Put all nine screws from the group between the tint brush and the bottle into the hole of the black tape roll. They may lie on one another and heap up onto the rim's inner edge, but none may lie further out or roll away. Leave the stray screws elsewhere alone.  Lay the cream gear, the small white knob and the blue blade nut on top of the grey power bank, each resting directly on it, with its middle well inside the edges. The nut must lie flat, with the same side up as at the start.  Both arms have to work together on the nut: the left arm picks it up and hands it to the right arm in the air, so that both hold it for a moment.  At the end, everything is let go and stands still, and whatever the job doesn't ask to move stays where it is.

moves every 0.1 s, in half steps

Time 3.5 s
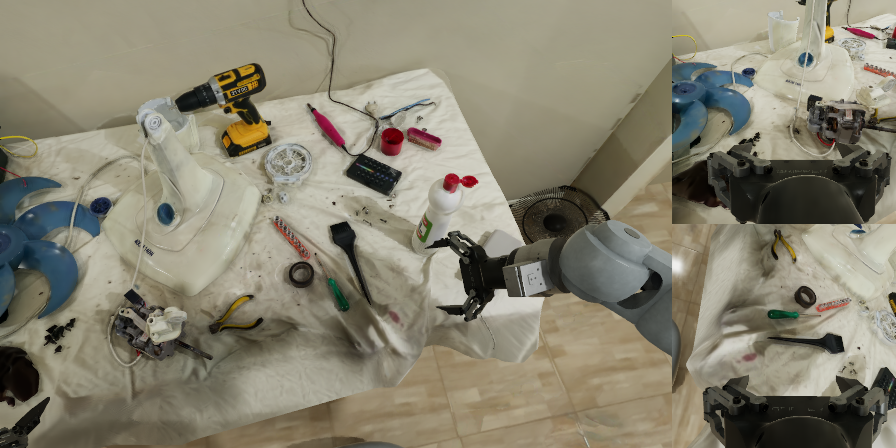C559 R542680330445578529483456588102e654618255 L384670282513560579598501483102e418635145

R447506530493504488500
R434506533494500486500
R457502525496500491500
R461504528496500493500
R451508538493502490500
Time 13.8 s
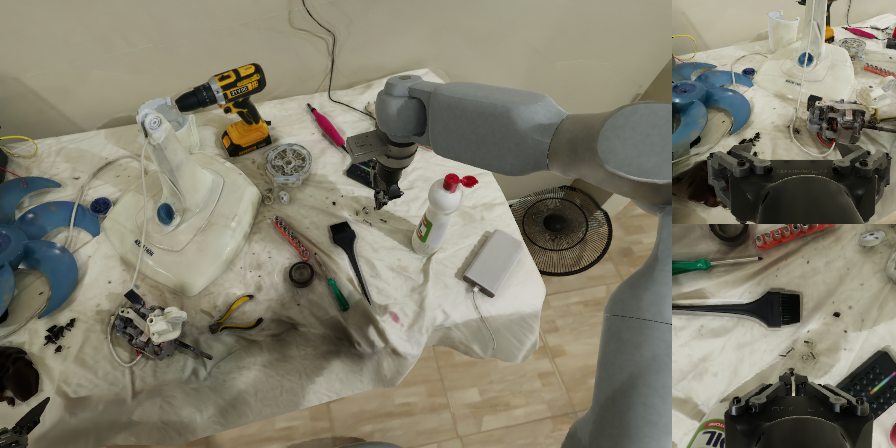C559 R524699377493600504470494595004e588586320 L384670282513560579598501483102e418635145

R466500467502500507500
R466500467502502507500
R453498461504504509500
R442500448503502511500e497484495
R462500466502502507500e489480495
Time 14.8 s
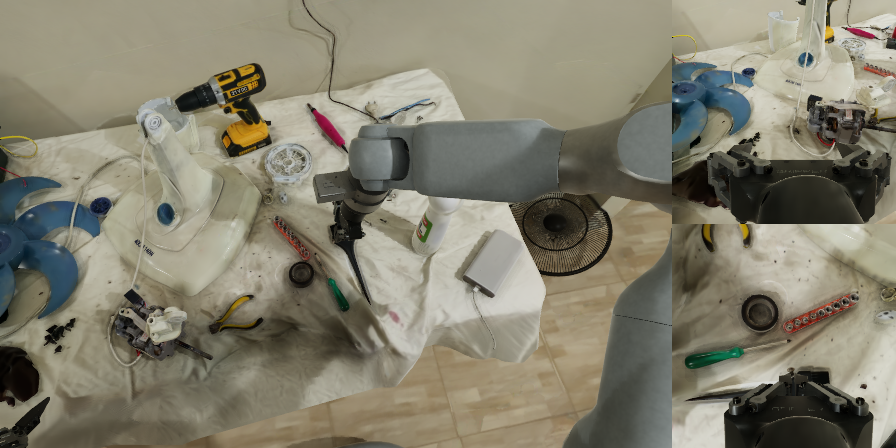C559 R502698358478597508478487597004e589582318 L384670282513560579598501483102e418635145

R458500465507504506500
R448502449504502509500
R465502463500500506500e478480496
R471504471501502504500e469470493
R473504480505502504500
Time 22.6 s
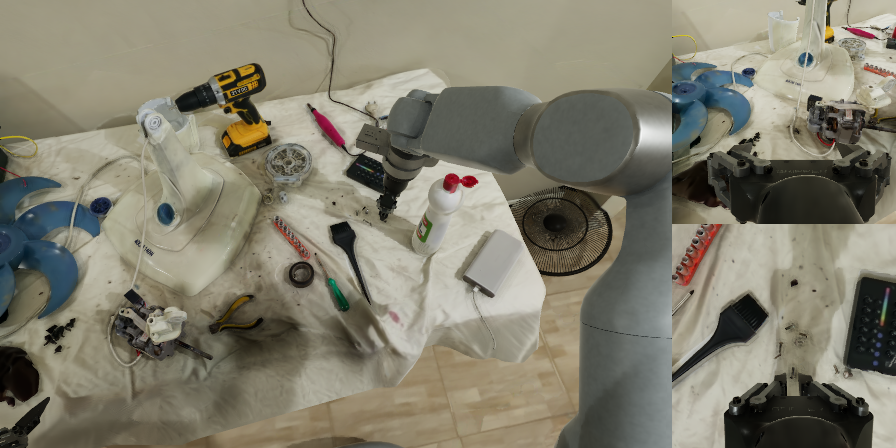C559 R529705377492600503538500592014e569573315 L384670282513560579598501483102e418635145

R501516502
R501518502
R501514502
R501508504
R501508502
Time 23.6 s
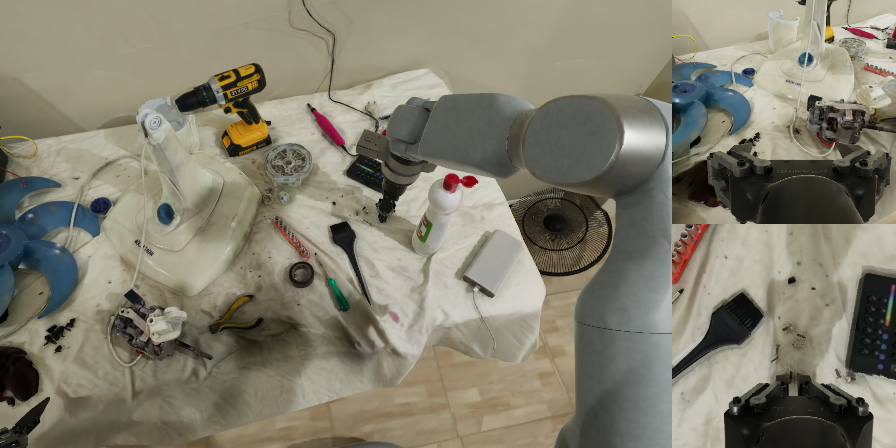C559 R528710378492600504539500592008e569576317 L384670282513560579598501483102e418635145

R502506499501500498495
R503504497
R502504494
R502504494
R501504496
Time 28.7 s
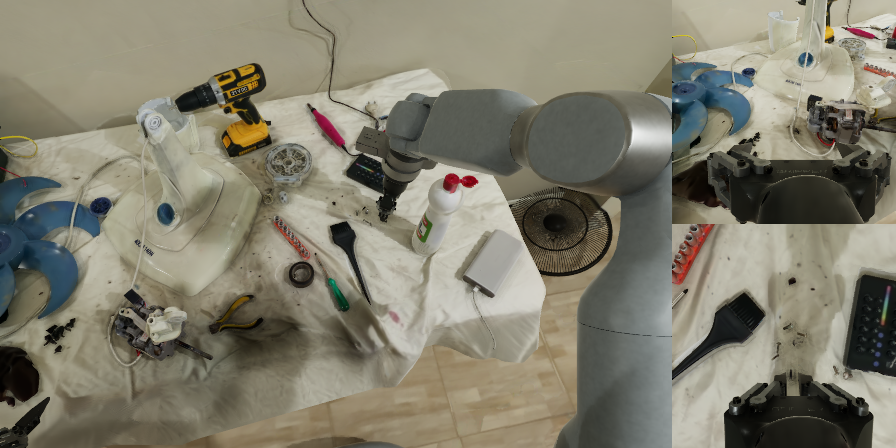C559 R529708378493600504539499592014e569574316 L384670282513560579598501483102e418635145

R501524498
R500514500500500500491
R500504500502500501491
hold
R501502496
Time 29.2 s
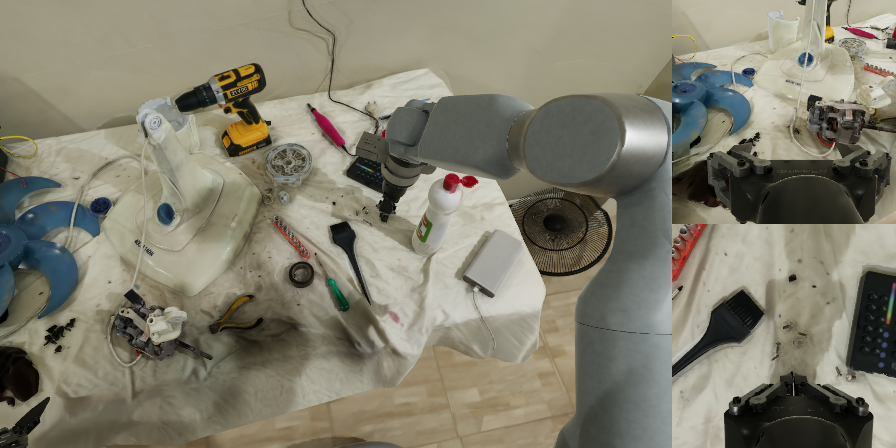C559 R529710378493600504539499592003e569575317 L384670282513560579598501483102e418635145

hold
hold
R501486498
R501470498
R499444502
R502430501
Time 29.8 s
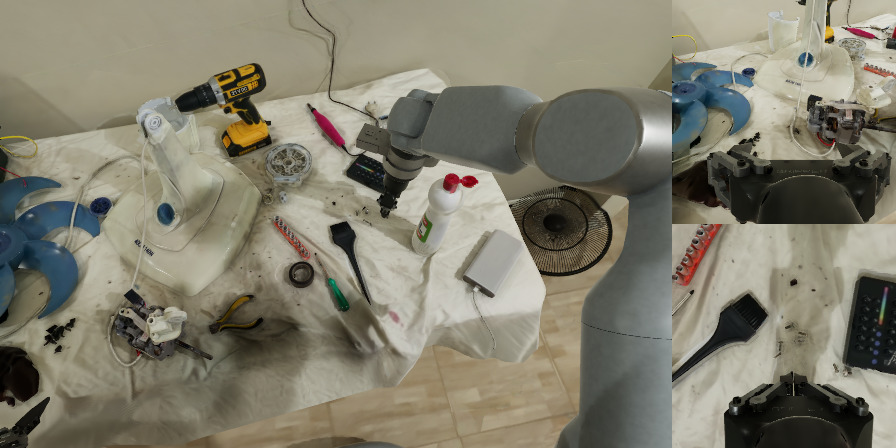C559 R529703377492600504539499592003e569572315 L384670282513560579598501483102e418635145

R501454502
R501486502
R503502497
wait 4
R478500481501498504500
R454500464504494507500
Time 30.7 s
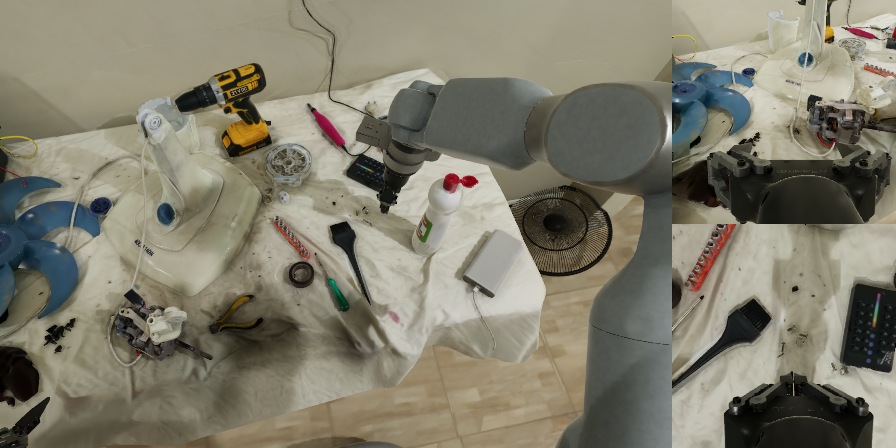C559 R526699375491599505538499592003e570568312 L384670282513560579598501483102e418635145

R460498472503494505500
R461498470503494505500
R448498464504494507500
R435498450504490509500
R463498470503494505500
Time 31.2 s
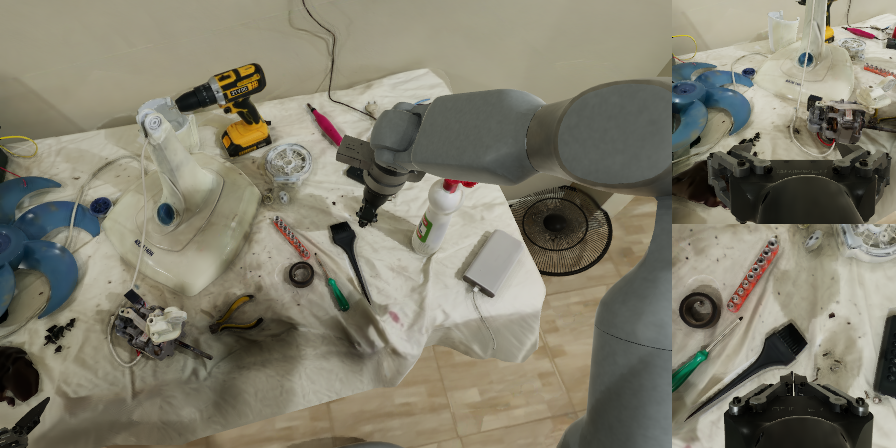C559 R516699368485599508533498594003e570565310 L384670282513560579598501483102e418635145

R463498470503494505500
R449498466507494506500
R435498452506490508500
R460500467503492505500e508500500
R461500468503494505500e513504504
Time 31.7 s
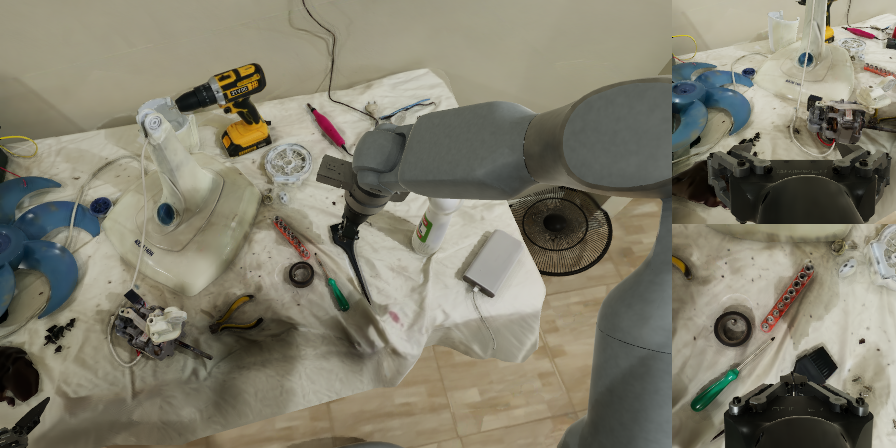C559 R504698359480597511528495596003e570563309 L384670282513560579598501483102e418635145

R450498463504494507500
R436498448504492509500
R461500470503494505500
R461502470503494505500e505508506
R453502468506494508500e508512509
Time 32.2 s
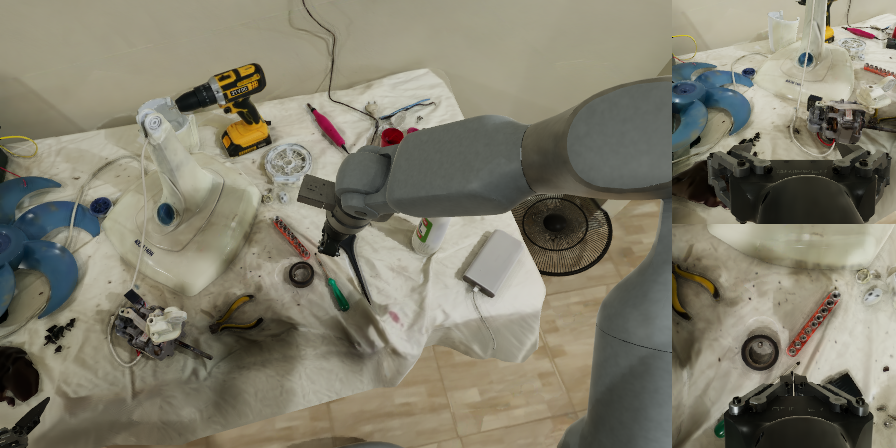C559 R493698351473595513524493597003e570564310 L384670282513560579598501483102e418635145

R452502459504492507500
R470502473501496504500
R478510483501496502500
R481518486e506524516
R482520484501498502500e509528519
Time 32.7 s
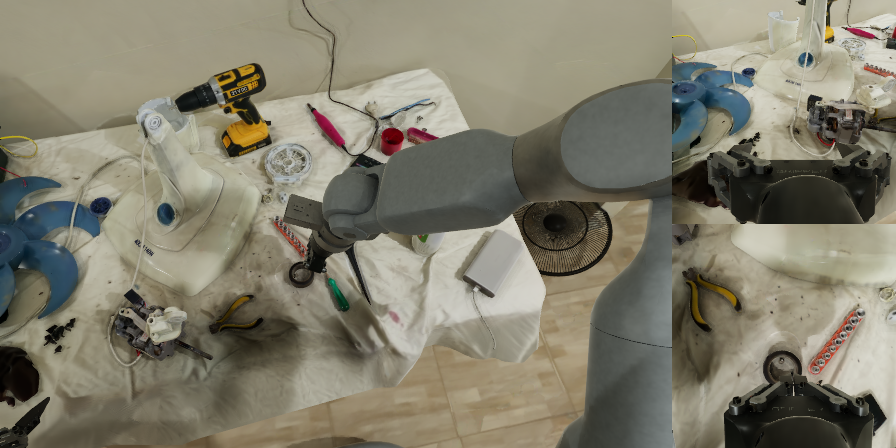C559 R486701345470594514520492598003e570567312 L384670282513560579598501483102e418635145

R485516487
R492514493
R494512498
R496512499
R496512501e507518510
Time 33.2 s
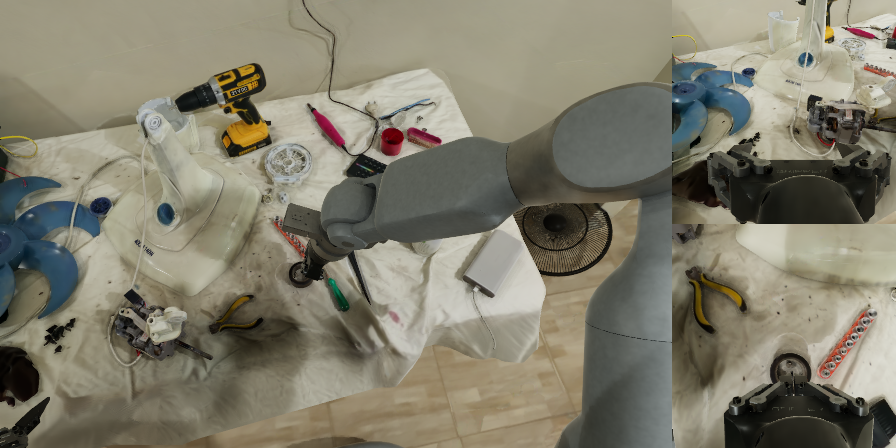C559 R485704344469594514520492598003e570570314 L384670282513560579598501483102e418635145

R497512503e509520511
R496510501
R497506503
R497502503501500502512
R496498505501500502512
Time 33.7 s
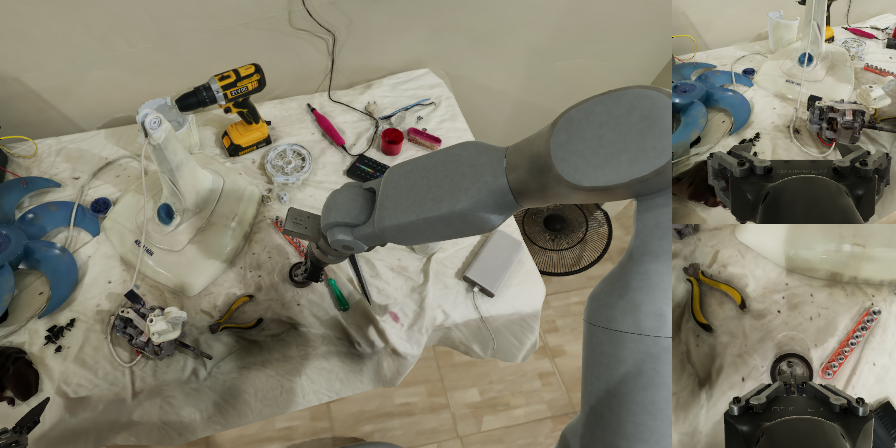C559 R485706344469594514520492598009e571573316 L384670282513560579598501483102e418635145

R499500504500500500509
hold
hold
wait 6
R505472504502498494500
R510446509503496490500
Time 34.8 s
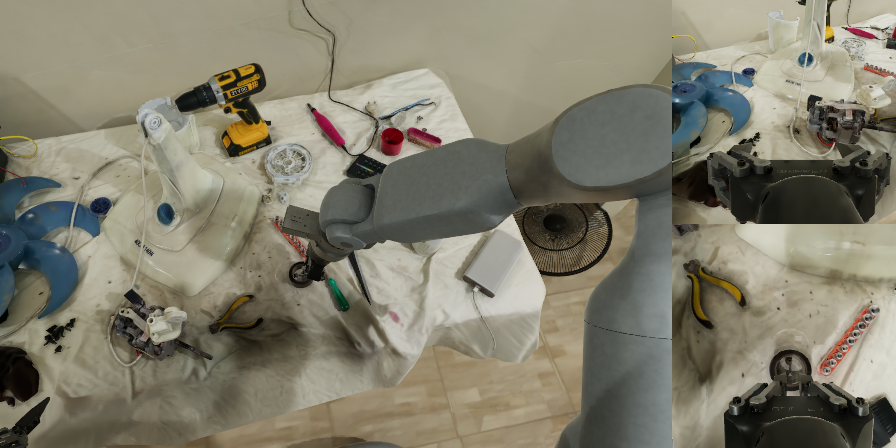C559 R486704344472595514519492598014e571571315 L384670282513560579598501483102e418635145

R522452533503494490500
R540476549503494488500
R549490554503498488500
R549494552503498490500
R553498555503496490500
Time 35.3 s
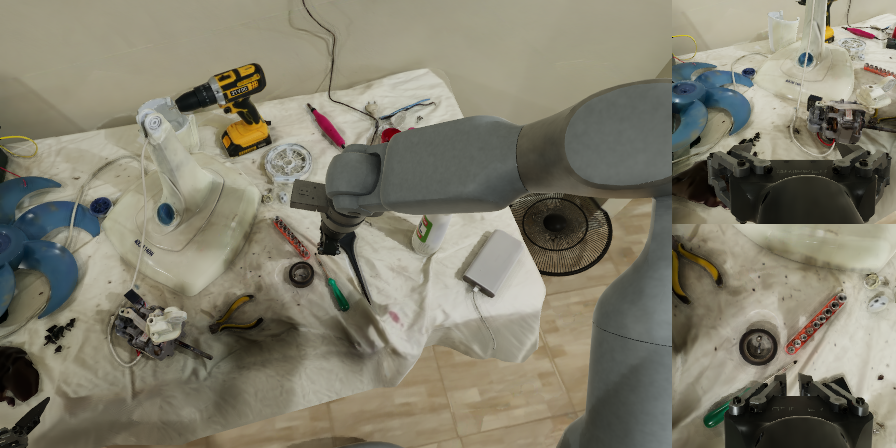C559 R495699353480597514513489599014e571567312 L384670282513560579598501483102e418635145

R553498555503498490500e489492495
R550498556503498490500e487492494
R552498557503496488500
R550498556503498490500
R551500554503498490500
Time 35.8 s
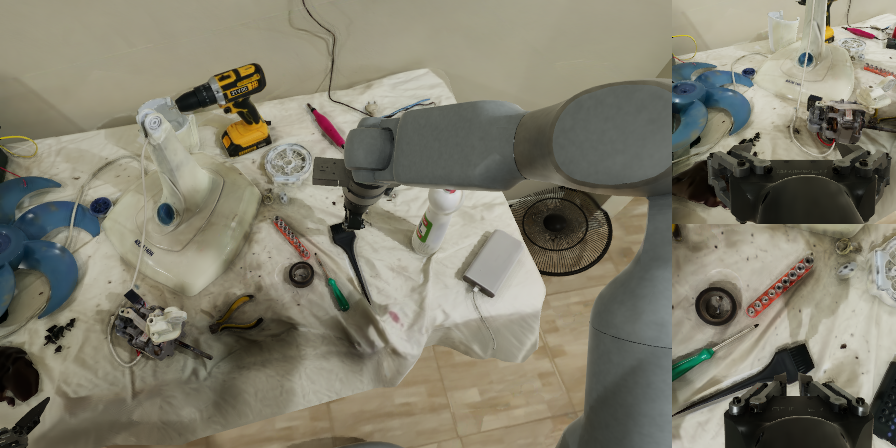C559 R510699368489598515507486599014e569567312 L384670282513560579598501483102e418635145

R551500554503496488500
R551500552501496490500
R549500554501496490500
R552502557503498490500
R548502551503498490500e509520513
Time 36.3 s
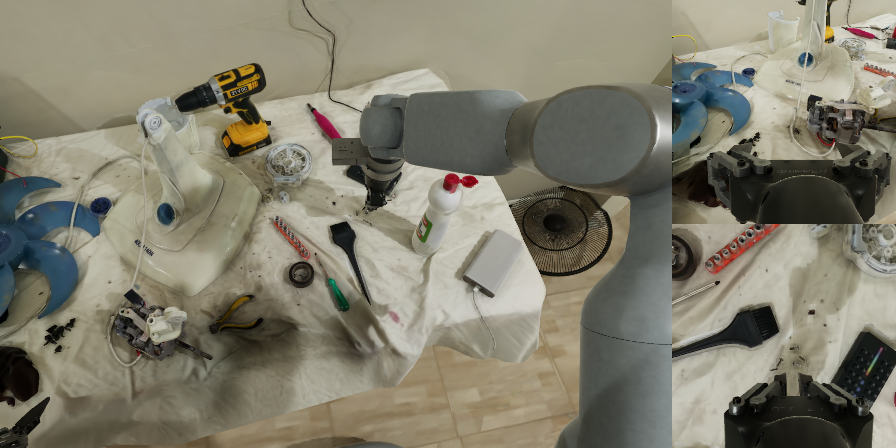C559 R523699381499599516501484599014e567569313 L384670282513560579598501483102e418635145

R530500532502498494500e514516510
R522504525501500498500
R523508528501498496500
R529510529502498494500
R522506523502498494500
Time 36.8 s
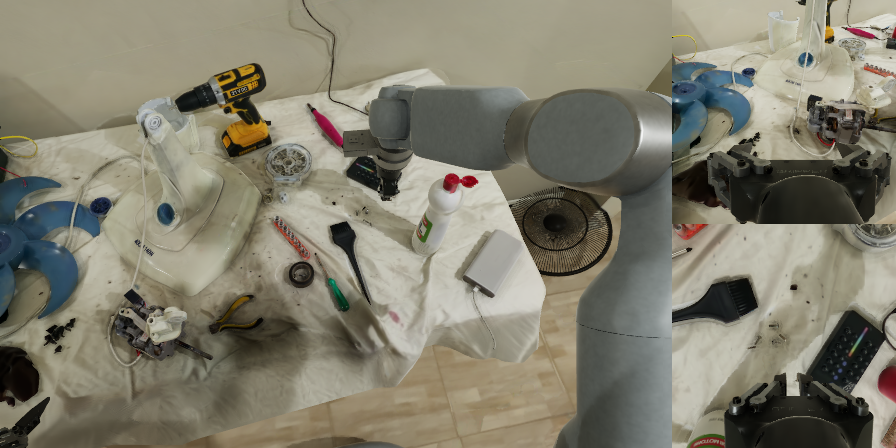C559 R530701388503598517499483599014e568573316 L384670282513560579598501483102e418635145

R517504520
R509504511e514514508
R507508506501498498500e514516508
R501510502499498498500
R501510502
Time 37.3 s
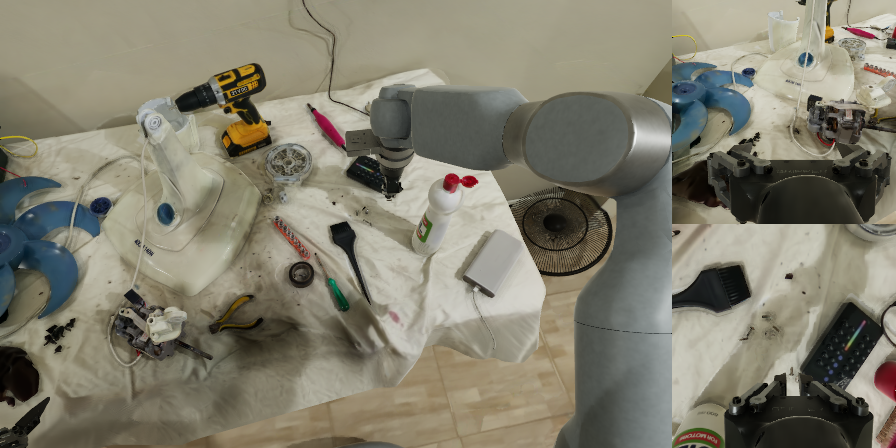C559 R532703390506598517497483598014e569576317 L384670282513560579598501483102e418635145

R503510505501500496500
R507510506
R505510506501498496500e505512506
R505508506
R498506499
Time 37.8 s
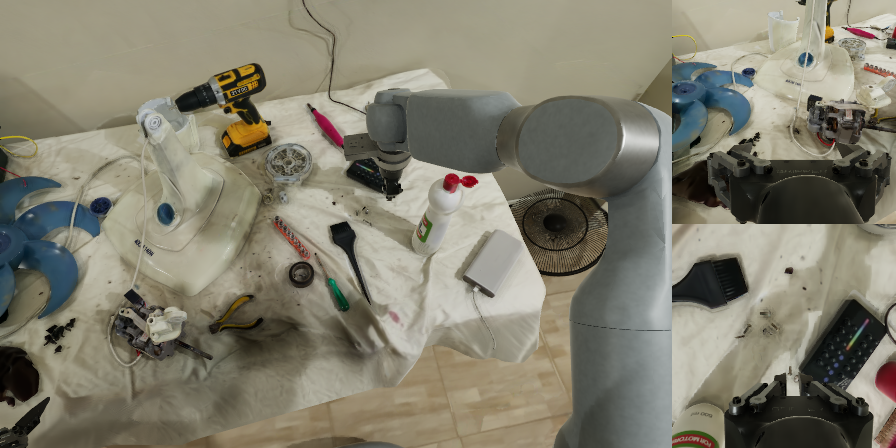C559 R533705391508598518496482598014e568578319 L384670282513560579598501483102e418635145

hold
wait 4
R500512500
R502524501
R502526499
R500522500
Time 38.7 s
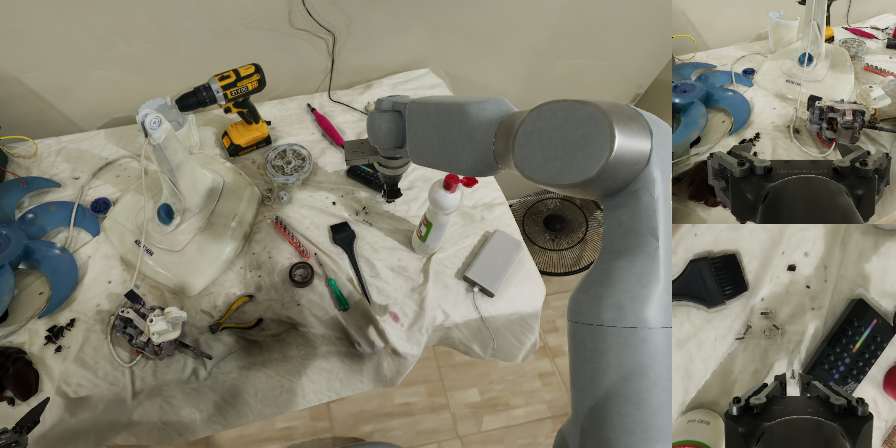C559 R533709391508598518496482598014e568580320 L384670282513560579598501483102e418635145

R499512502500500500491
R498504499500500500491
hold
hold
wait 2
R498486499
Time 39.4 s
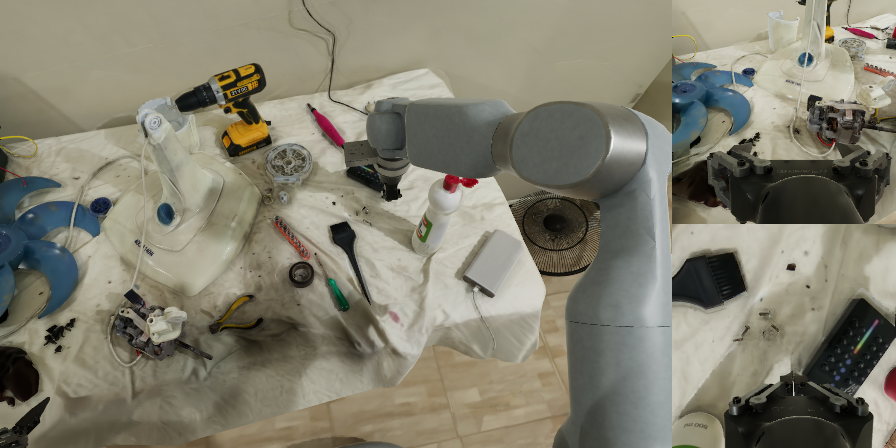C559 R533710391508598518496482598003e568581320 L384670282513560579598501483102e418635145

R500468500
R500444500e517472486
R502430501e518466482
R499456502
R501484502
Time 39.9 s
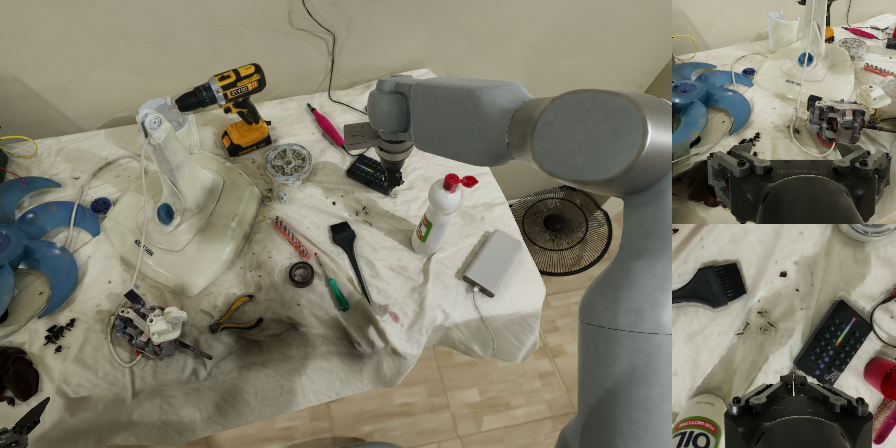C559 R533698391508598518496482598003e570575317 L384670282513560579598501483102e418635145

hold
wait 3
R480500477501492504500
R458500457500486508500
R466500465498490506500
R466500467500490506500
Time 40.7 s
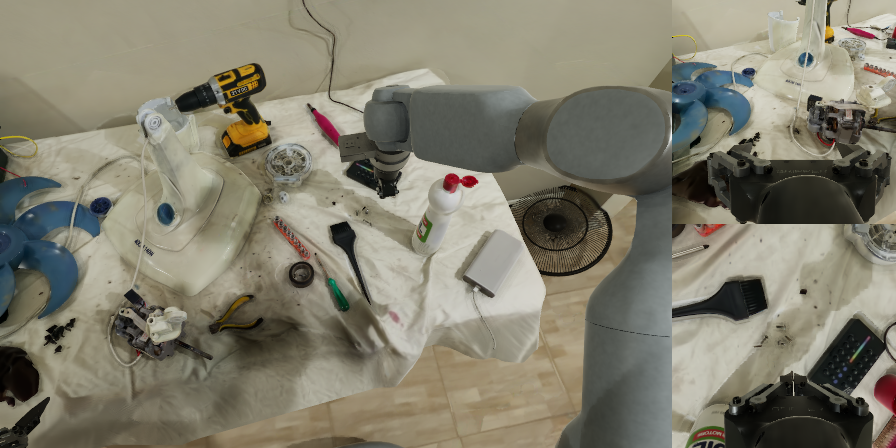C559 R528699385503598519490482598003e572573316 L384670282513560579598501483102e418635145

R454500459502486509500
R443500444501482511500
R464500465500490506500
R466498465498490506500
R454498457502486509500
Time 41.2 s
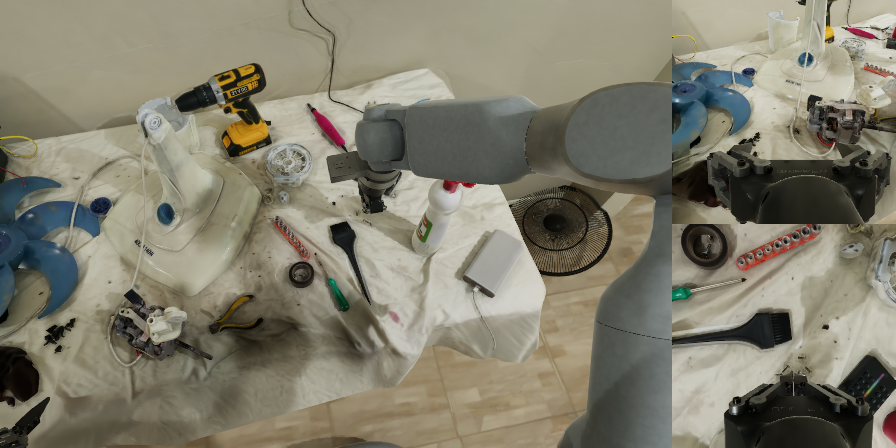C559 R517698375494598519480480596003e574570314 L384670282513560579598501483102e418635145

R445498446501482511500
R467500463498490506500
R468500468500490506500
R454498459502486509500
R443498444502482509500
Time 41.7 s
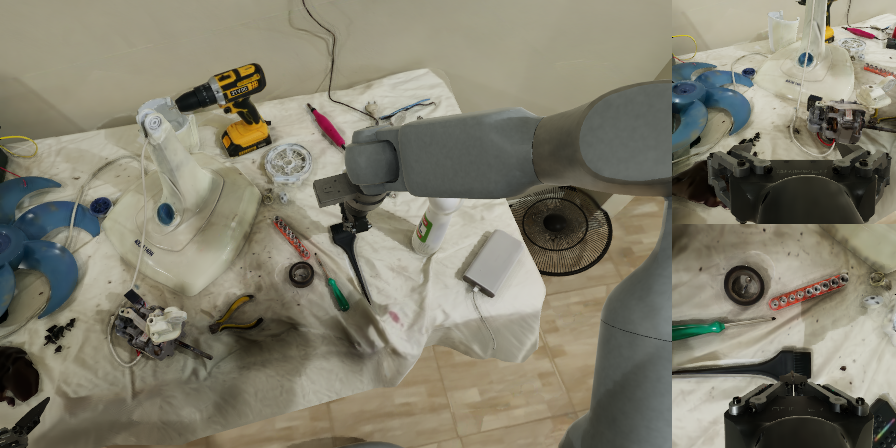C559 R506698365485597519470478593003e576569313 L384670282513560579598501483102e418635145

R466498467501488504500e510506503
R466500465500488506500e511508505
R455502456499488510500
R444502442499482510500
R464500465500488506500
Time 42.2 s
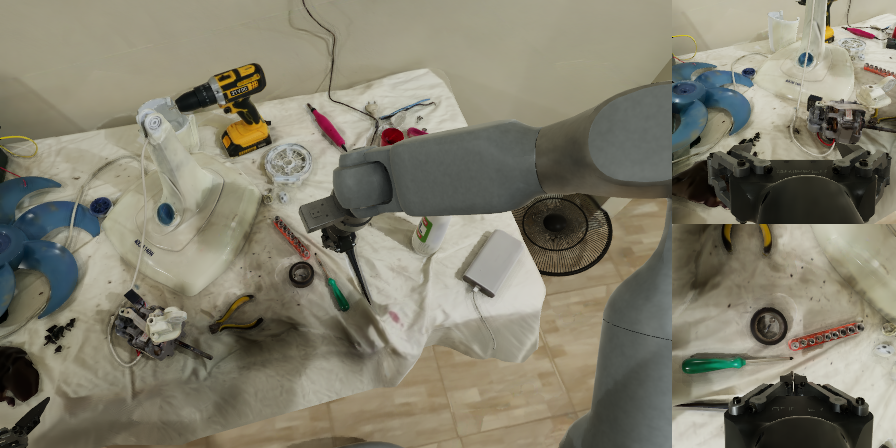C559 R496698355477596517462475589003e577570313 L384670282513560579598501483102e418635145

R466502465500488506500
R457502460502486507500
R457504454500486506500e504516509
R471504471499492504500e507518510
R481512480498496506500
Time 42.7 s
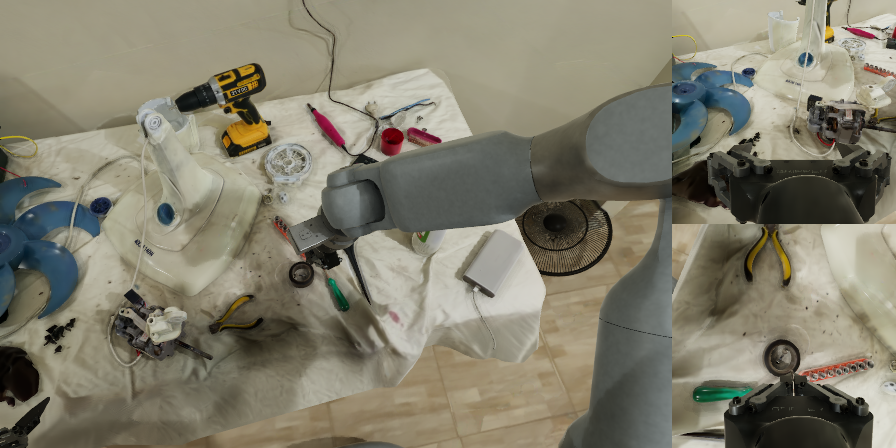C559 R488699347471594515454472584003e577572315 L384670282513560579598501483102e418635145

R484518485501494504500
R486520483499494502500
R487514488
R490514493
R492514498e505518510
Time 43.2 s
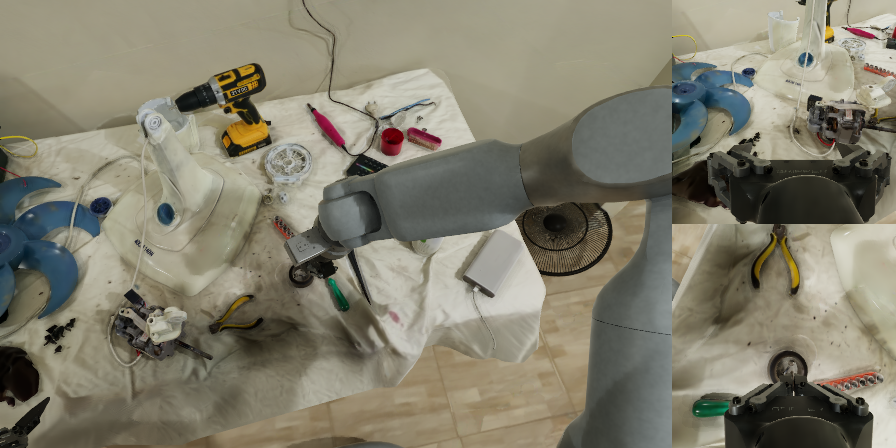C559 R485703344469594514452472583003e576575316 L384670282513560579598501483102e418635145

R496514499e507518510
R496510499
R498508501
R497510503
R497510503
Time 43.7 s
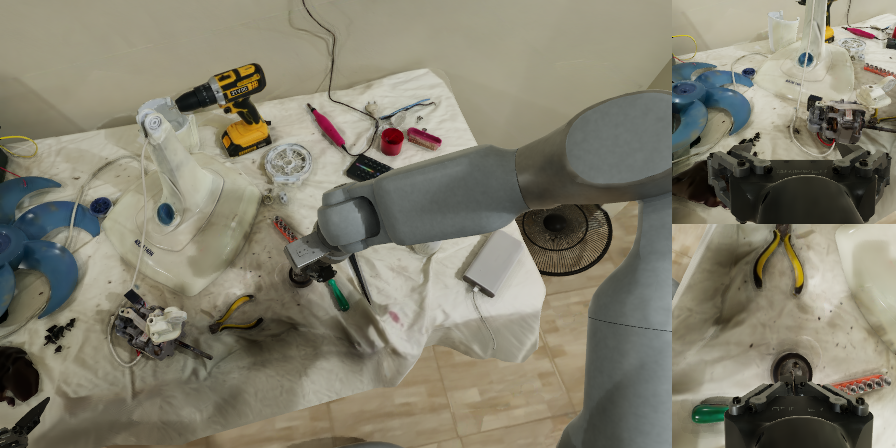C559 R485706343469594514452472583003e576578318 L384670282513560579598501483102e418635145

R497506503501500502512
R499502504501500502512
R502500501500500500509
hold
hold
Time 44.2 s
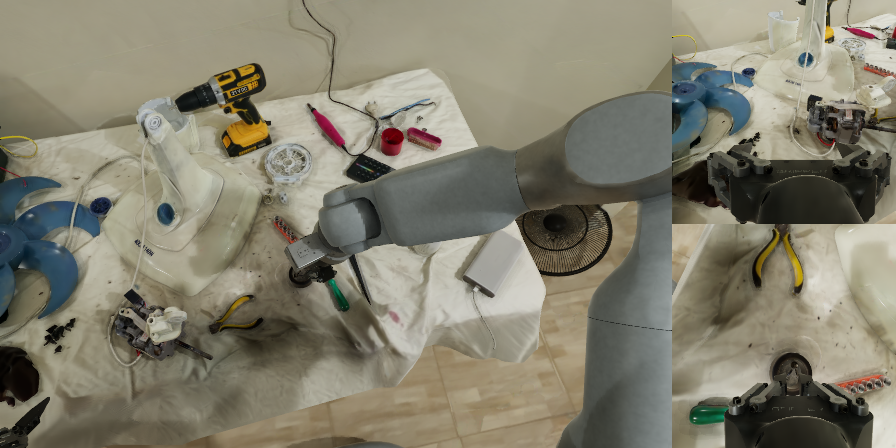C559 R485706343469594514452471583014e577578318 L384670282513560579598501483102e418635145

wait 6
R507472506501494498500
R513444514502488494500
R528454539504488495500
R543480554504488495500e533500495
R556496558502490494500e539514501
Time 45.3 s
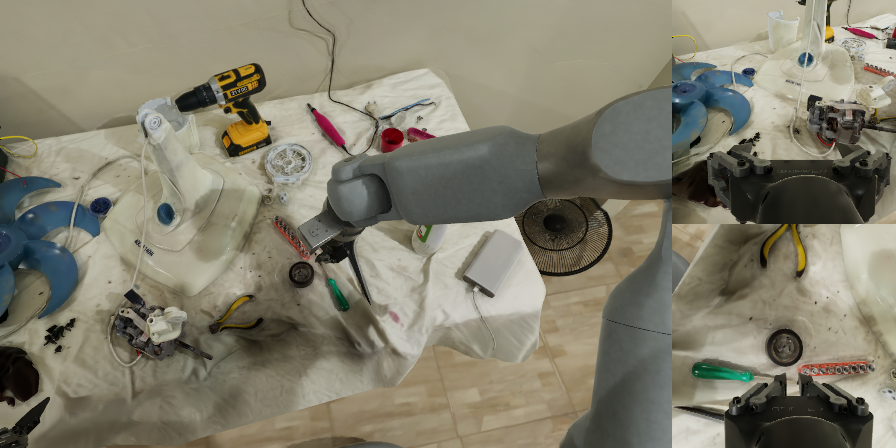C559 R492699350472595512441473576014e580573315 L384670282513560579598501483102e418635145

R529496536
R531498538502496499500
R543502544501490496500
R556500558501492496500
R536498542e522514502
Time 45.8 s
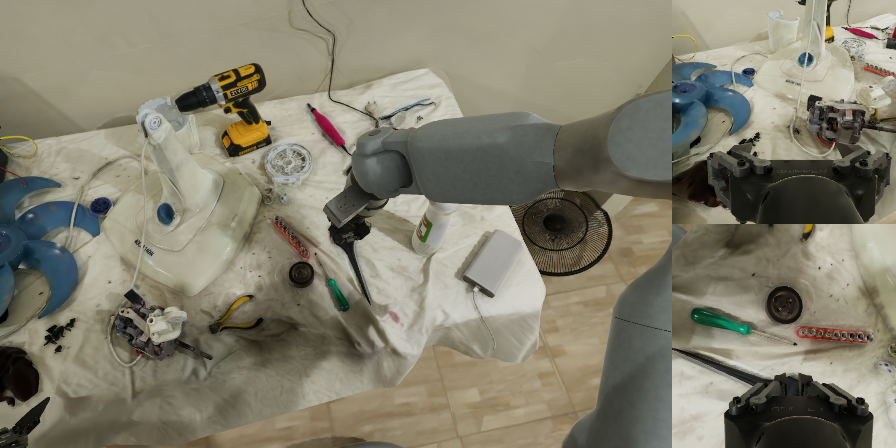C559 R502699360474596511435474572014e584575315 L384670282513560579598501483102e418635145

R534500539503494497500e522516504
R542502543501490496500
R550500556501490496500
R536502540
R534502539501496496500
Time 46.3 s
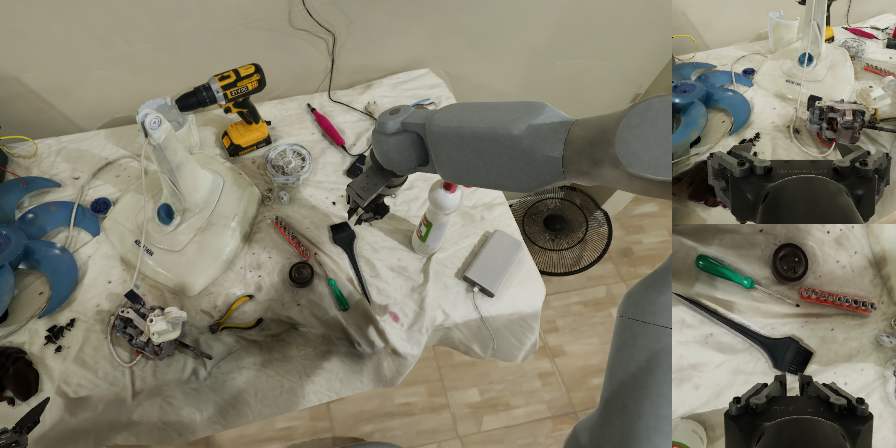C559 R512699370477597510429476566014e588578316 L384670282513560579598501483102e418635145

R545502544501490496500
R554502557503490497500
R537502538
R537502538501496496500
R545502544502490494500
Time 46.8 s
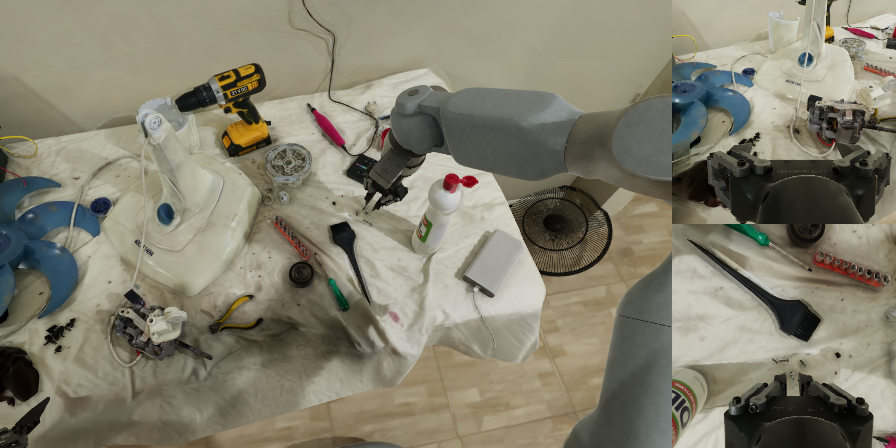C559 R522699380479597509422478559014e589580317 L384670282513560579598501483102e418635145

R554502557502490494500
R535502537e510520507
R534506535502498499500e510522507
R530508532501494498500
R532508534501494498500
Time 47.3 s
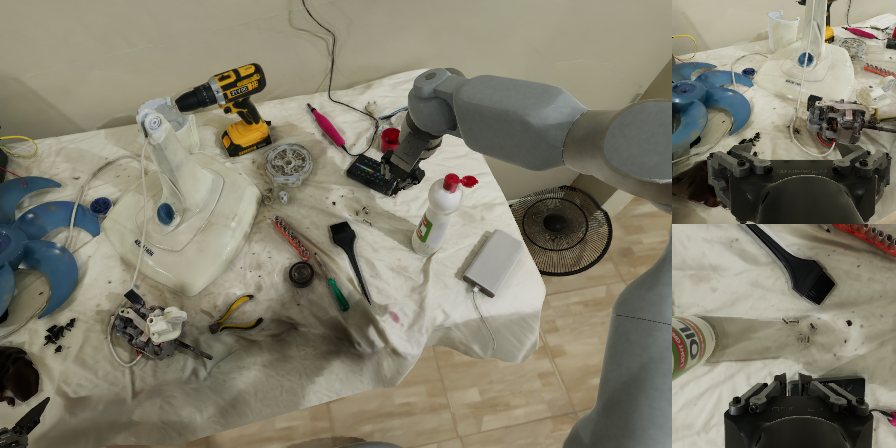C559 R532700390482598508418480554014e590584318 L384670282513560579598501483102e418635145

R526506531502496499500
R520506523502498499500
R513504514
R508510509501498498500
R506514508501496498500
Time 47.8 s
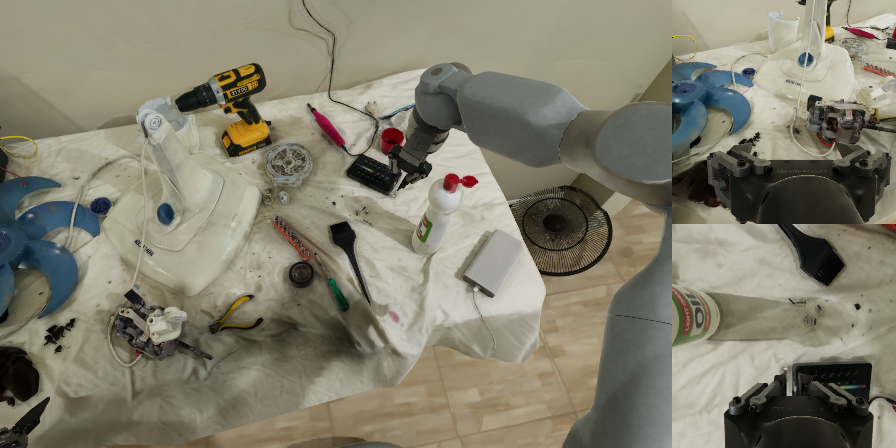C559 R536702394483598509416481551014e589586319 L384670282513560579598501483102e418635145

R505514506501496498500
R505512506500496500500
R503510505
R503510505501498498500
R503510505501496498500
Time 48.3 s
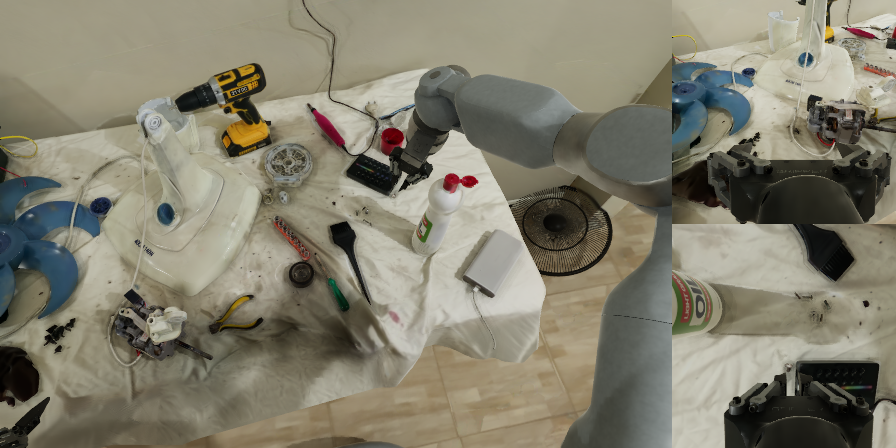C559 R537704395484598509415482549014e588588320 L384670282513560579598501483102e418635145

R501508504e505514504
R501506502e508512502
hold
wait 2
R502500501
R506500500
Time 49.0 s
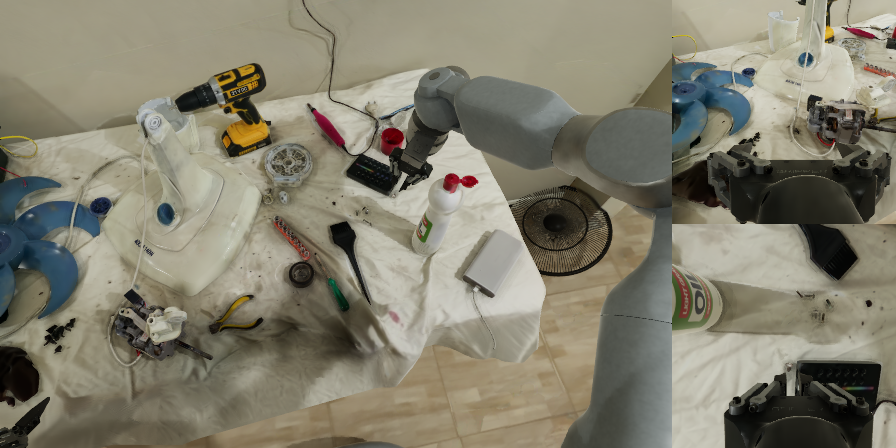C559 R538705396485598509414482548014e589590321 L384670282513560579598501483102e418635145

R505512497
R501524498
R501528496
R502524499
R499512502500500500491
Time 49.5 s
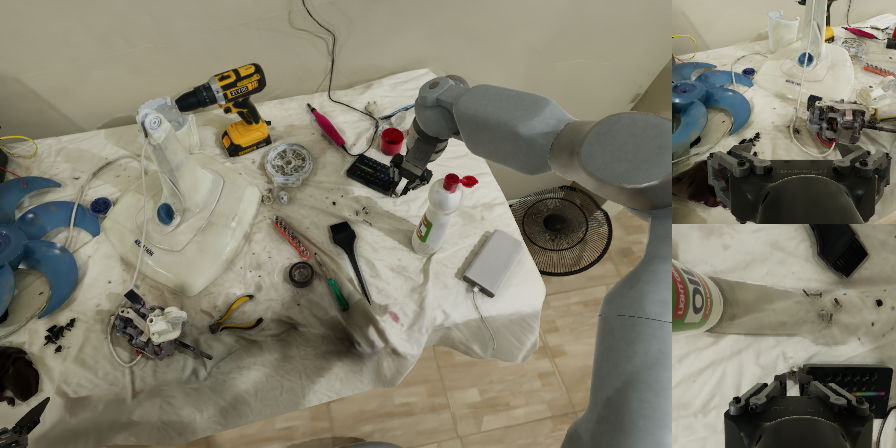C559 R538710395484598508414482548012e589592321 L384670282513560579598501483102e418635145

R499504502500500500491
hold
hold
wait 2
R500484500
R500468500
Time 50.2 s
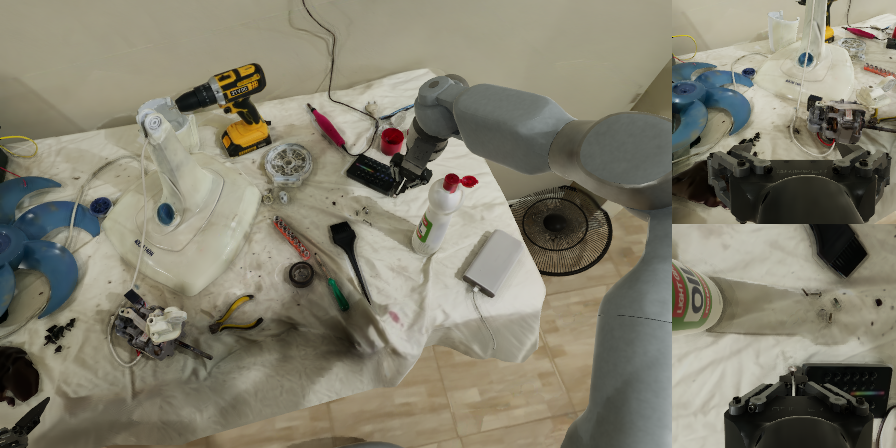C559 R538708395484598508414482548004e589592321 L384670282513560579598501483102e418635145

R500444500
R500430500
R498454501e517488490
R498484499e513502498
R499502496
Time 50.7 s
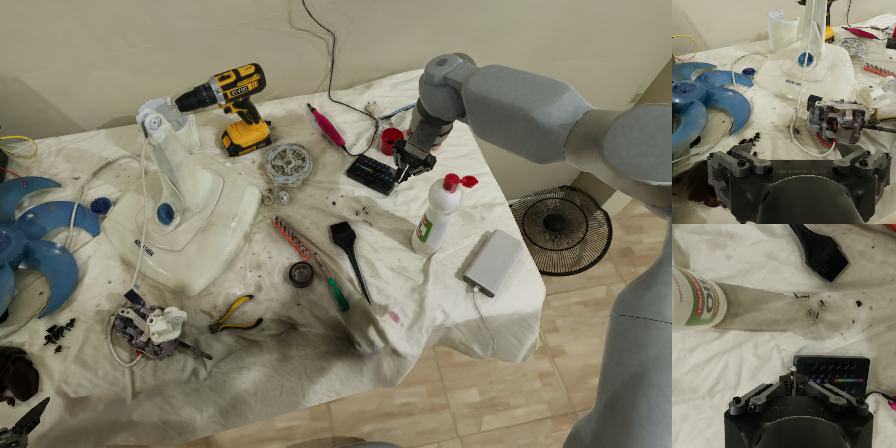C559 R538699396484598509414482548004e592587319 L384670282513560579598501483102e418635145

hold
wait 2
R481500480499504502500
R462500460501506504500
R445498446500504506500
R443498444498504506500
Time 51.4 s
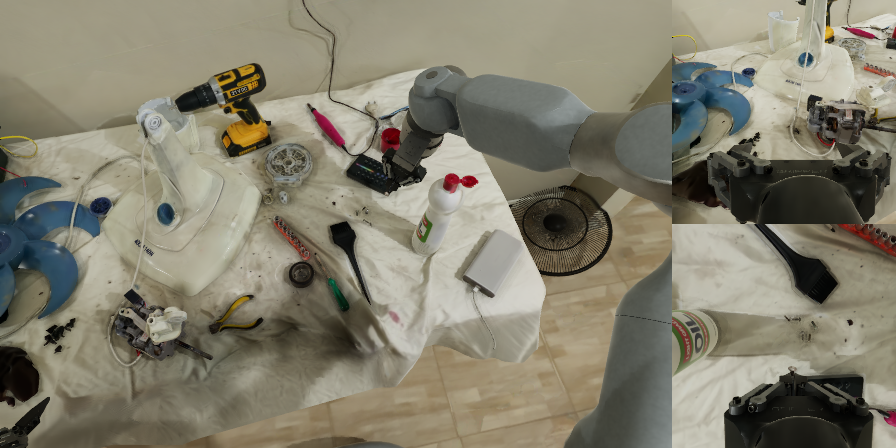C559 R531699388482598510417480552004e593585318 L384670282513560579598501483102e418635145

R449498448498504506500
R449498448500504506500
R447498447500506506500
R447500447498506506500
R447500447498504506500
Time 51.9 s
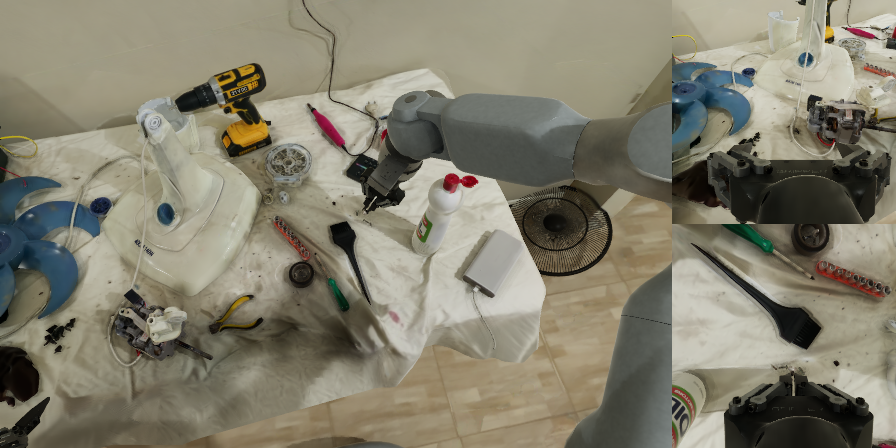C559 R518699376478597510421476557004e593582317 L384670282513560579598501483102e418635145

R445498446501504504500e502500499
R447498447501504504500e502502501
R445500444498504506500
R447500445498506506500
R445500444500504506500
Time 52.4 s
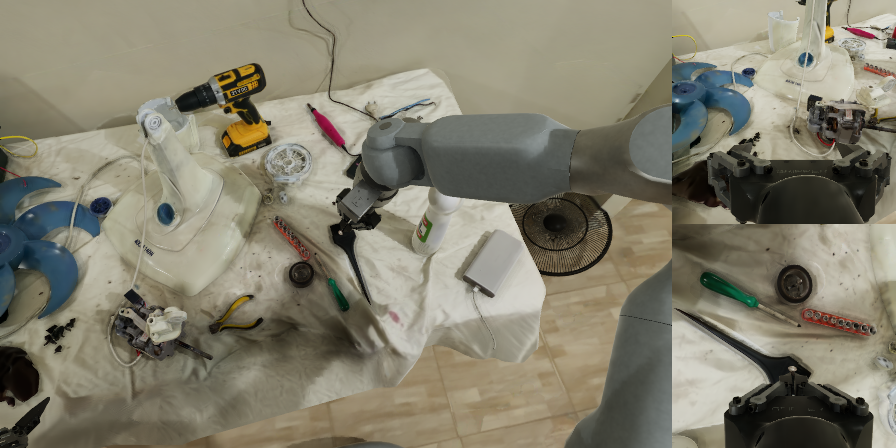C559 R505699363474596512426473562004e592582317 L384670282513560579598501483102e418635145

R447500445500504506500
R445498444500504506500
R447498447500504506500
R449504446499504504500
R454506451499504504500
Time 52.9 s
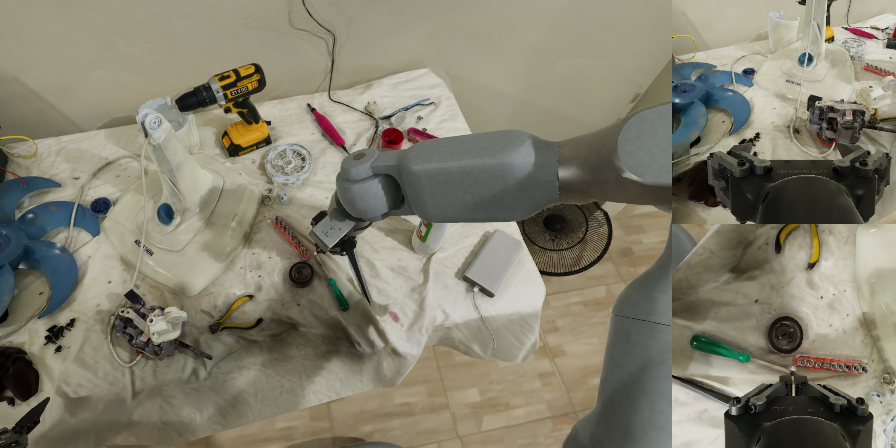C559 R492699351471595514431469566004e588582318 L384670282513560579598501483102e418635145

R460504457499502504500
R476502474
R482512482499500502500
R486518485
R489522482499502502500
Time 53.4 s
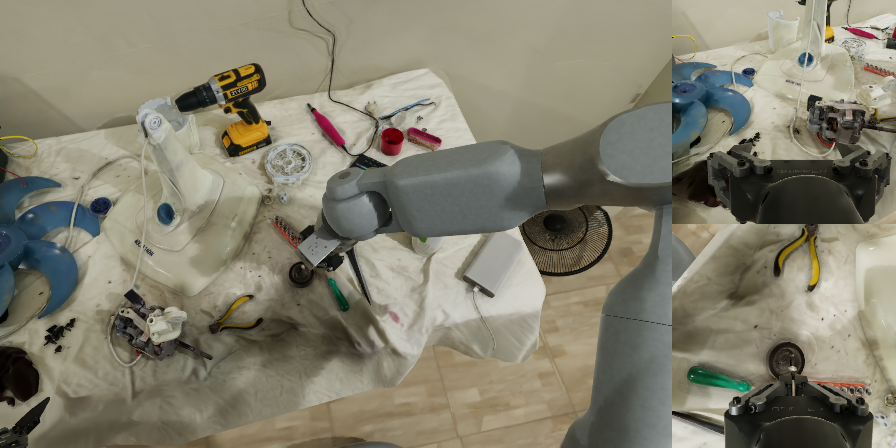C559 R487701346469594514433468567004e585584319 L384670282513560579598501483102e418635145

R489514488
R494514492
R495512496
R499512498
R500512500
